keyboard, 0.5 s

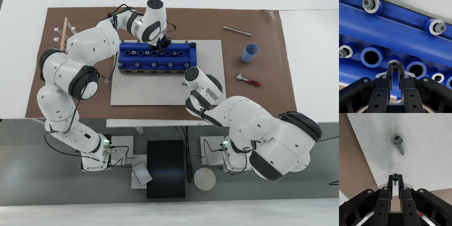R 225 1105 437, 38 92 6, 8 -10 99, 12. L -55 1034 688, 1 100 0, -96 1 -29, 12. Camera 1149, 0 96 29, 100 0 0

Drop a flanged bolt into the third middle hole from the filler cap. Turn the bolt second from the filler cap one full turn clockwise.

R> a27 r45 w21 k1 q2 j10 x12 L> d1 e19 x12
